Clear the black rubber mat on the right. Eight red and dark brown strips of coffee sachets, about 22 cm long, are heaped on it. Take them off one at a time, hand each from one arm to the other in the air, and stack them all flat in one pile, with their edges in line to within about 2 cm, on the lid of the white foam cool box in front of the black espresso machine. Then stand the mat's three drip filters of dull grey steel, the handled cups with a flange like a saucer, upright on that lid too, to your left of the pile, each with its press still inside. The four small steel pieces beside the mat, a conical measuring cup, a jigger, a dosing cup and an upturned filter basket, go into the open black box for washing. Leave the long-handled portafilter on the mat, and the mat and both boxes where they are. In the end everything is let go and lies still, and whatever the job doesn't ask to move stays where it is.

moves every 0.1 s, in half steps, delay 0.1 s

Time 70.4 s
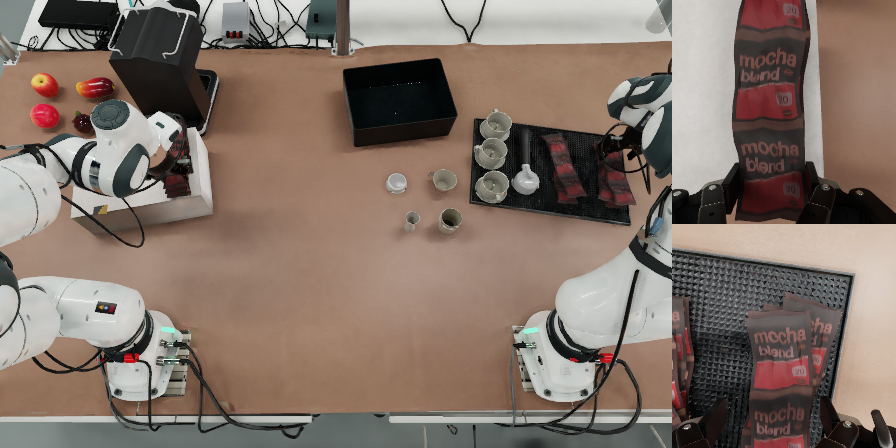C567 R692781425500600500600500501081e639642345 L383754392498598519598499518057e366628281

R514538520 L490514492
R512526518 L490510494
R512522518 L490506496
R512520516 L490504496
R512520516 L490504496
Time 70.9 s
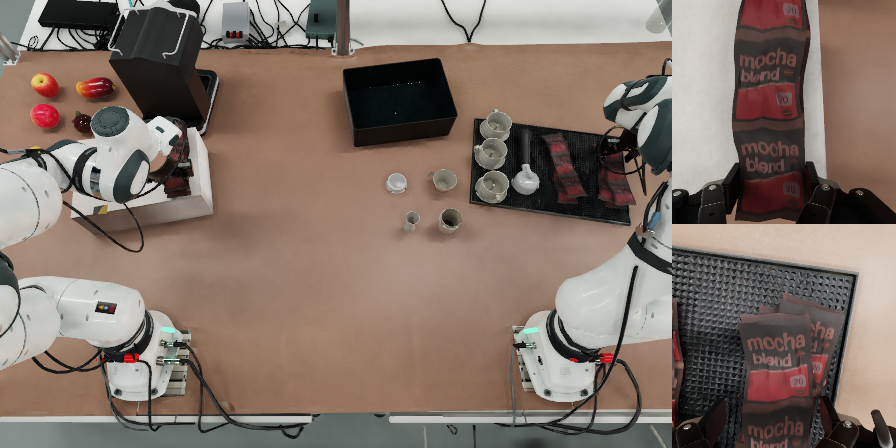C567 R692784425500600500600500501081e640645348 L383756391498598520598498518057e366628281

R512520516 L490504496
R512520514498498500460 L490504496502500502528
R508516510498500500460 L492504496500500502528
R504510506498500500460 L494502494500498502528
R500502502500500500460 L496500496500498502520
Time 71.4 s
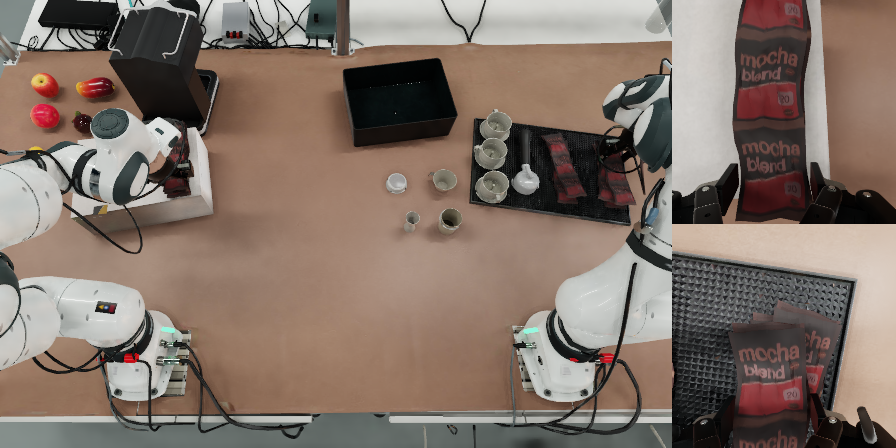C567 R694786427500600500600500502061e640647350 L382757391497598521599499517070e366628281

R496498498500500500460 L500482500500498500508
R496496496500500502460 L502466500
R496474496500500502460 L502446500
R496450496 L504428498
R490424494 L516418496500502500500
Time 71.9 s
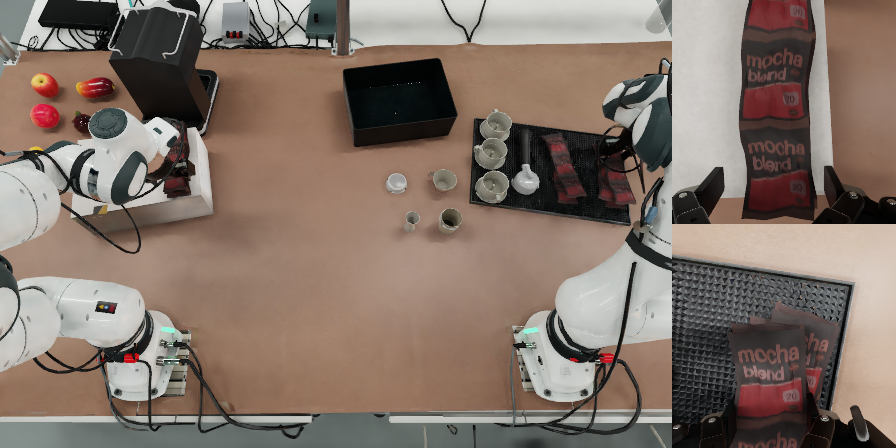C567 R694786428501600500600499502057e640647350 L381755391497598521598500518084e366628279

R484398490498502500490 L530416494500506500500
R462390481498506500490 L552434489500512498500
R442390473498510498490 L570450485498518498500
R418410467498516498490 L582468483496520498500
R403434457496518498490 L588480483494522498500
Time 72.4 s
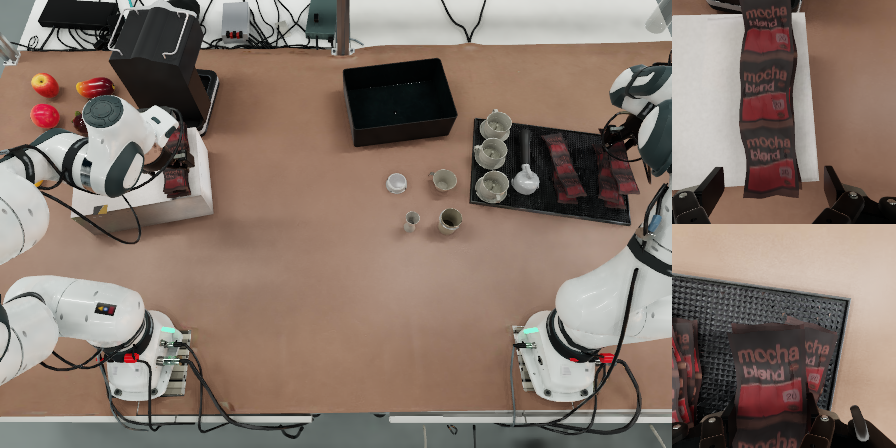C567 R690775431499600501600501500057e639643345 L385744391496597523599501513084e365630271

R395452451496520498490 L590484485494522496500
R397462449496520498490 L592486485494522496500
R401464449496520496490 L592488485494522496500
R403462453498520496490 L594490485492520496500
R403462455500520496490 L596492487492520494500
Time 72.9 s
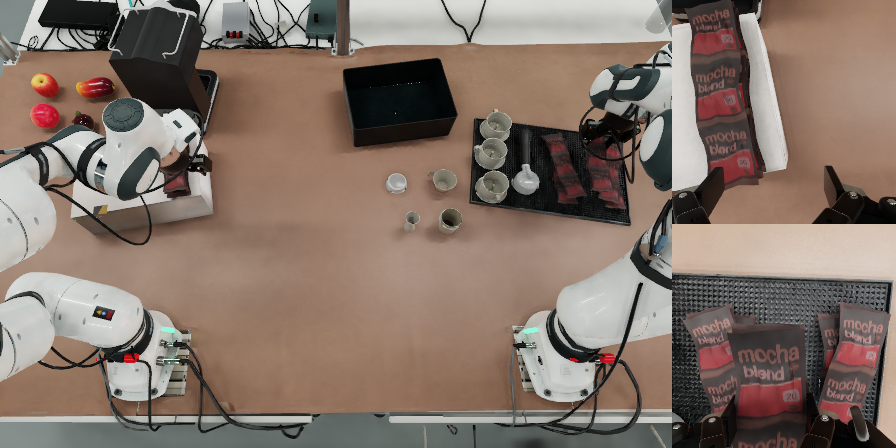C567 R672770429498600500599502490057e634637338 L397742389498597525600502500084e363630270

R403460457500520496490 L598494489490522494500
R403462457502520496490 L598496489490522496500
R403462459502518496490 L600498489490522496500
R403462459502518496490 L602500489490522496500
R405462461502518496490 L602500489488522496500
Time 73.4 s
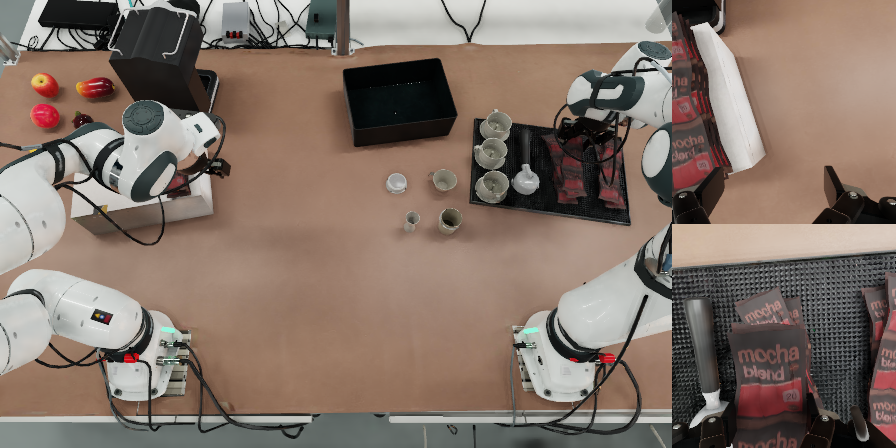C567 R654767426498600498598501479057e631634331 L410741388501597526599502488084e363630272

R405464461502520496490 L602500489488522496500
R407464459502520496490 L602500489488522496500
R407464459502520496490 L602500487490522496500
R409464459502520496490 L602500487490522496500
R409464459502518496490 L604500485490522496500
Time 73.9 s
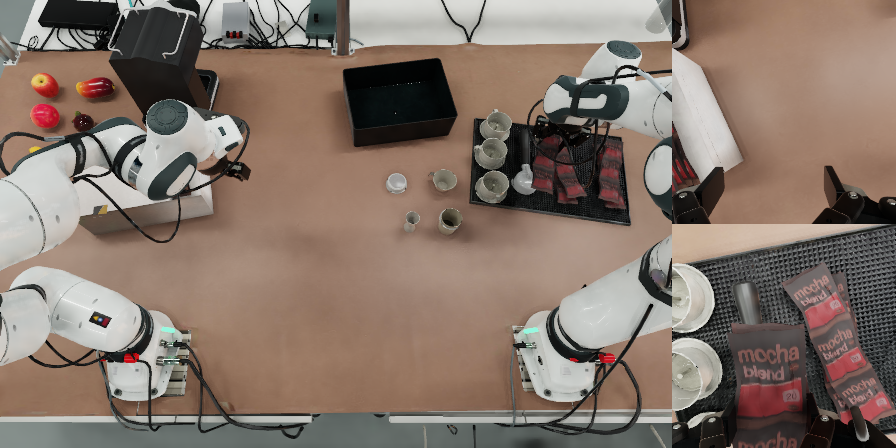C567 R635765424498600499595501469057e629632326 L422740387504597525597503475084e364628277

R411464459502518494490 L604500485490522496500
R413464457502518494490 L604502485488522496500
R413464457502520494490 L604502485488522496500
R415464457500520496490 L604502485488520496500
R417464457500520494490 L604502485488520496500
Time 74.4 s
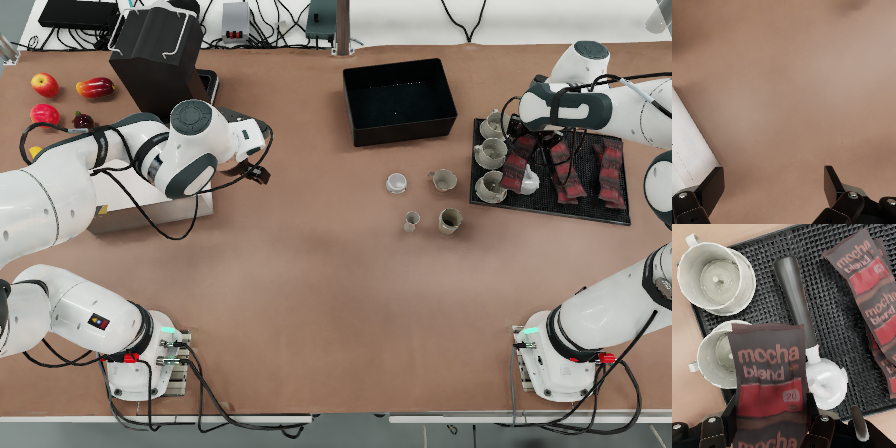C567 R617762422498600499591502459057e626631322 L435739386506597524593504463084e366627283

R419464457500520494490 L604502483490522496500
R419462459500520494490 L604502483490522496500
R419462463502518494490 L604502481490522496500
R420460465502518494490 L604502483490522496500
R420460469502520494490 L604502483490522498500
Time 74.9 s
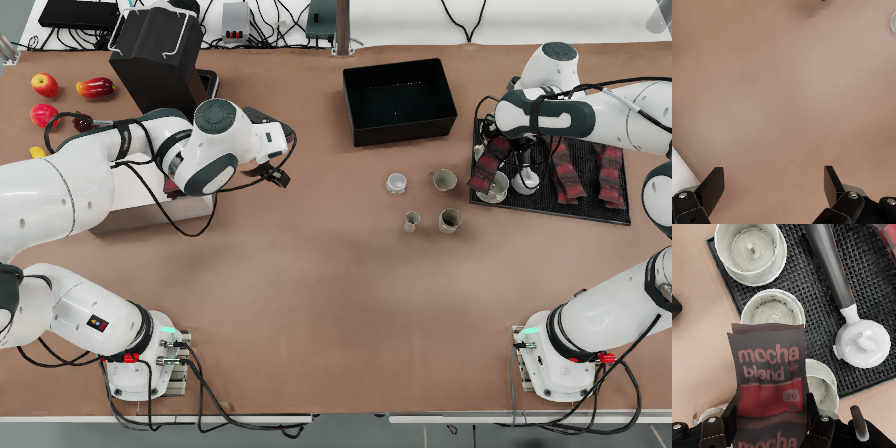C567 R598760418497600499586502449057e624630320 L448739384509597523588503452084e370627289

R422460469502520492490 L604502483490522498500
R422462471502520492490 L602504483490522498500
R422462473502520492490 L602504483490524500500
R424464475502520492490 L600504483490524500500
R424466479500520492490 L598504483492524500500
